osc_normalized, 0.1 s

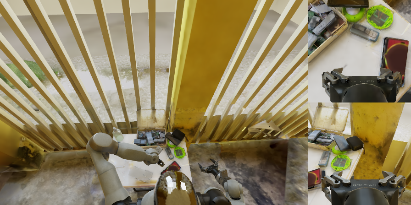R 296 -337 163, 78 21 -59, 26 -97 0, 102. L 357 17 98, 21 -20 -96, -74 -67 -3, 98. Camera -52 56 1333, 65 -4 -76, -9 -100 -3

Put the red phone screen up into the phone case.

[0.000, 0.000, 0.000, 0.000, 0.000, 0.000, -1.00, -0.043, -0.095, -0.027, 0.018, 0.024, -0.038, -0.91]
